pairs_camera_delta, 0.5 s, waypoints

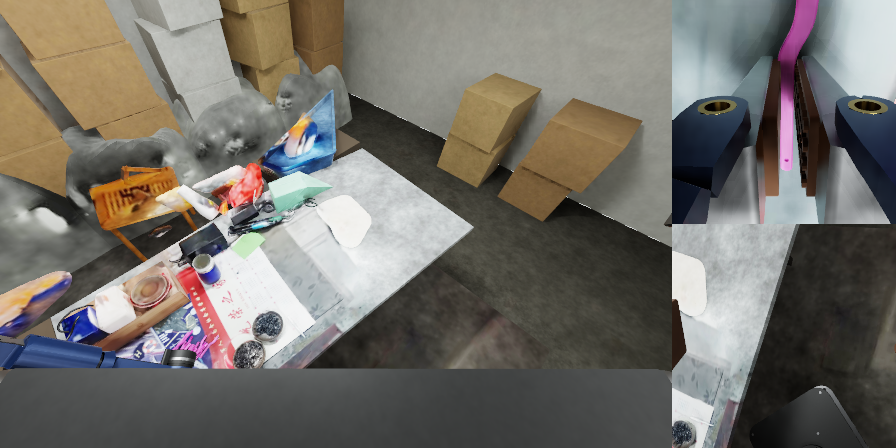R 508 20 384, 1 8 100, 78 62 -5, 75. L -365 585 844, -1 63 78, -75 -52 41, 5. Base. Camera 1049, 0 -63 -78

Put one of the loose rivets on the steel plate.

R: position x=+0 y=+0 z=+0 rotation rx=+0.0 ry=+0.0 rz=+0.0 | L: position x=+2 y=+0 z=-3 rotation rx=-0.2 ry=+0.2 rz=+0.0 grip=+11 | base forward=+0 left=+0 turn_left=+0.0
